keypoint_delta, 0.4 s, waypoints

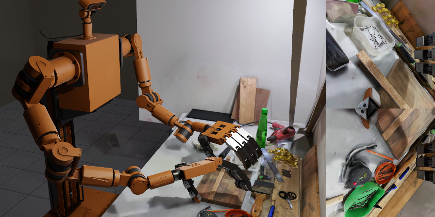R 185 820 1242, 13 96 -23, -80 24 56, 114, tips -125 -30 148, -226 -162 111, -204 -195 108, -177 -221 95. L 303 822 1531, 25 96 8, 96 -24 -16, 115, tips -129 41 142, -207 171 113, -183 201 111, -153 226 99. Base. Camera 861, 0 34 94, 100 0 0

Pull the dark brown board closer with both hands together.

R486499507496498492503501499t500499499i501500501m500500500r501501501 L491499502494503493504499500i500500500m500500500r500500500 B500500500
